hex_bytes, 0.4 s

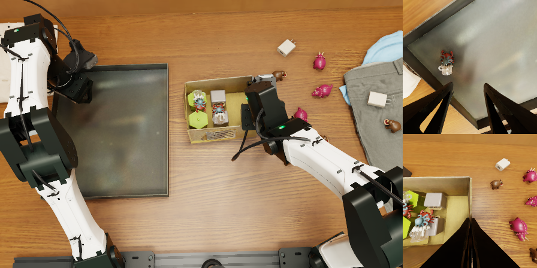R 137 809 371, -4 75 66, 100 -1 7, 4. L -330 812 407, 11 99 1, 88 -9 -47, 55. Camera 898, -1 94 34, 100 1 0

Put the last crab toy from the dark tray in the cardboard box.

800800800800800800FFF7D472F8DB8478468DA571
